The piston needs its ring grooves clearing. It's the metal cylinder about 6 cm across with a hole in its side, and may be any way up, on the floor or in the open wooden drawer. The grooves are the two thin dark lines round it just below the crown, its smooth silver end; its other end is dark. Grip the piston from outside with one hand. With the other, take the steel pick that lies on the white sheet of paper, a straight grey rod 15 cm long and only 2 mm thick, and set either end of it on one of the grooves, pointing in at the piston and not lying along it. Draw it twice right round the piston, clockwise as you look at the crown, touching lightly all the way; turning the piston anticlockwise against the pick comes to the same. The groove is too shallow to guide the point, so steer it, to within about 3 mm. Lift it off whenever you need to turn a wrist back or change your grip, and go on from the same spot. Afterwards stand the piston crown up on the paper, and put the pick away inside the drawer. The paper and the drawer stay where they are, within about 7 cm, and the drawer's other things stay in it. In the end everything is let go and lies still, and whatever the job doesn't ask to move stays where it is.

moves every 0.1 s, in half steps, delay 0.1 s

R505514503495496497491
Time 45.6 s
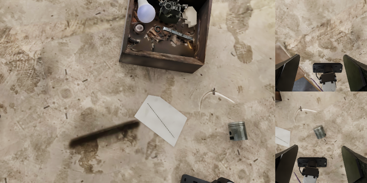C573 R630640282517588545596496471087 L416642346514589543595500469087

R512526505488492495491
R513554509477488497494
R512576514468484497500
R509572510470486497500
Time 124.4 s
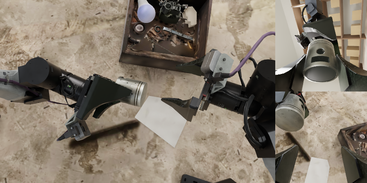C573 R544642289413531539541501591085 L522643281586473456537591517057

R472470460510486516500
R475474465510488514500
R481476474509490512500
R485480479507492511500
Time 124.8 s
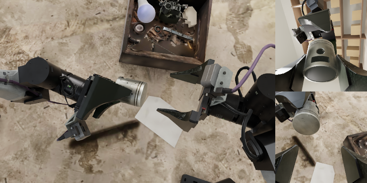C573 R541640283409524535536501593085 L522643281586473456537591517057

R485484481506492509500
R484486477506492507500
R484486475506492507500
R486486477506492507500
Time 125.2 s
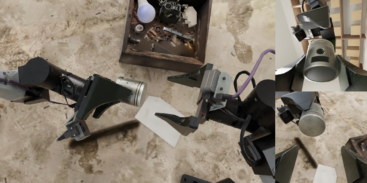C573 R539640281408522534535501594085 L522643281586473456537591517057

R490486484505494505500
R491488490505494505500
R492488494503496503500
R494490493503496503500
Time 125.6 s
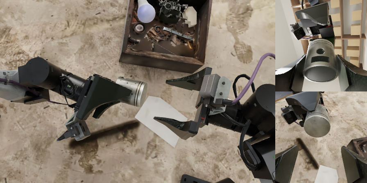C573 R538639279408520532533500594085 L522643281586473456537591517057

R494490493503496503500
R494490493505496503500
R494490493505496503500
R497492495
R498496499
hold
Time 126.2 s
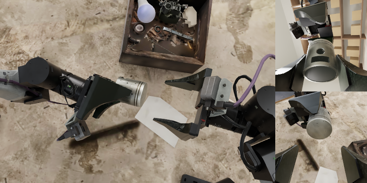C573 R538638278407518531531499595085 L522643281586473456537591517057

hold
hold
R496500509500504500500
R490496517502506501500
R477498522502506501500
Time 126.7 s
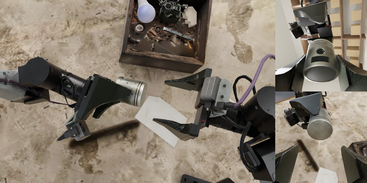C573 R537637278406518530531499595085 L522643281586473456537591517057

R466504529500508500500
R457510535498508499500
R456510538498510499500
R456506538500510500500
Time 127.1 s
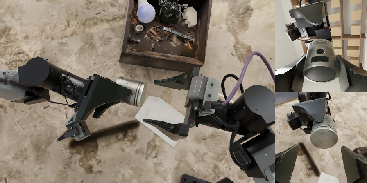C573 R531639278405517527527500596085 L522643281586473456537591517057

R455500536502508500500
R463496532504508499500
R468494530504506499500
R482482527506508501500
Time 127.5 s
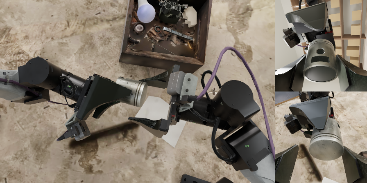C573 R523643279405520525526502597085 L522643281586473456537591517057

R490476527507508502500
R496474526507510502500
R498476525507510502500
R498476525506508501500
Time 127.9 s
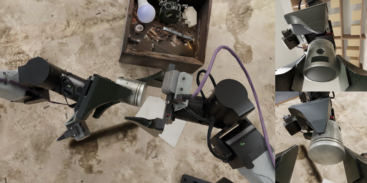C573 R522643280405520525525502597085 L522643281586473456537591517057

R497478523506508501500
R498482519504506501460
R501496512502506500460
R500500508500504500460
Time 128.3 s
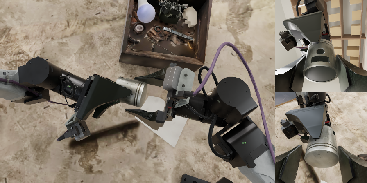C573 R522640282406519528529500596064 L522643280586474455537591517057

R498500500500500500460
R498500500500498500460
R498500500500500500460
L500498502500500500531
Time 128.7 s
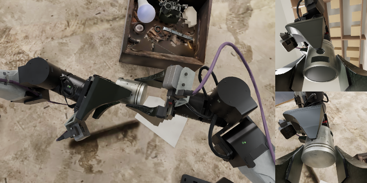C573 R522640283406519529529500596057 L522643280585474455537591517057

L500498502500500500531
L500498502500500500527
R501492498
R502490493502498501490
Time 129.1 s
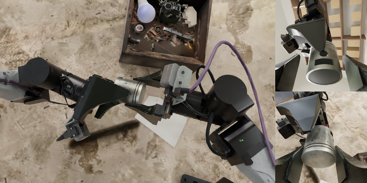C573 R521642283406520529530501595057 L522643280585474455537591517086

R502492491500496502490
R513496478498492499490
R523502468495486497490
R539494468498488499490
R549482472502492501490
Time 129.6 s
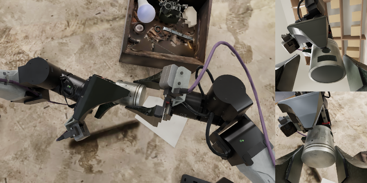C573 R522643282406522527528503596057 L522643280585474455537591517086

R550478477505496503490
R542484479505496503490
R532494480
R527500485502496500490
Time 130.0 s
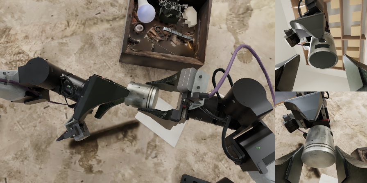C573 R529639280406520528529501596057 L522643280585474455537591517086

R525504486
R526502487502498500490
R526500487
R526498487502498501490
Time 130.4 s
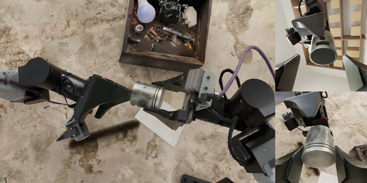C573 R531638280407520530530501595057 L522643280585474455537591517086

R519502487
R513506486
R509510485
R507512488
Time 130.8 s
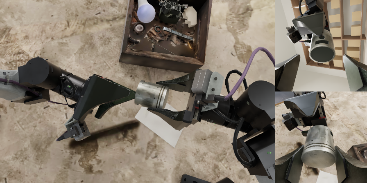C573 R533637280407519531531500595057 L522643280585473455537591517086

R507512488
R507512488
R507512488
R504512493
R503508495
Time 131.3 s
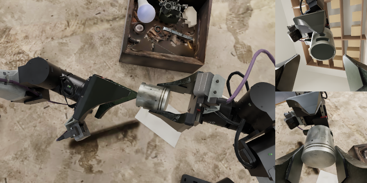C573 R534637279406518529530500595057 L522643280585473455537591517086

R502506500
R500504500
hold
hold
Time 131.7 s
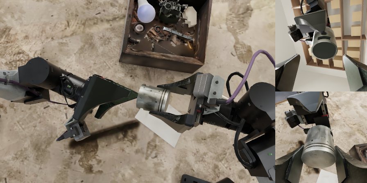C573 R534638279406519528529500596057 L522643280585473455537591517086

hold
L481498498500504498500
L462496495501510498500
L436498508500506498500
L413498523500502498500
L417494524499498496500
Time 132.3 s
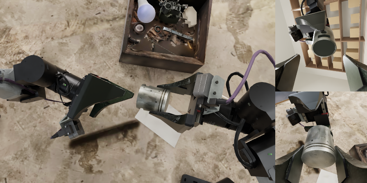C573 R534638279406519528529500596057 L518644281585475453536592517086

R500504500 L431490519
R502508500499500496490 L441496512499498496500
R510530498497500486490 L456500507
R517550494494500475490 L469500501
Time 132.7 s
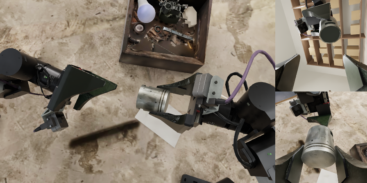C573 R534639278406520528529501596057 L509643285586475455536591518086

R528566495491500463490 L483500498
R535574502489502455490 L485504499
R540572511491502449490 L485504499
R543570514493502446490 L486504501
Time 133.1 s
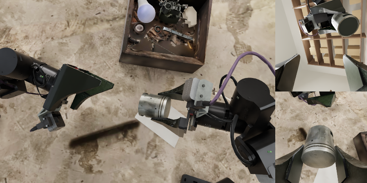C573 R538649277410536525528501596057 L507643285586475455537591519086

R545570516492502444490 L488500501
R545572514490500443490 L492492500
R544574512490500443490 L496492499
R544574510490498443490 L498496500
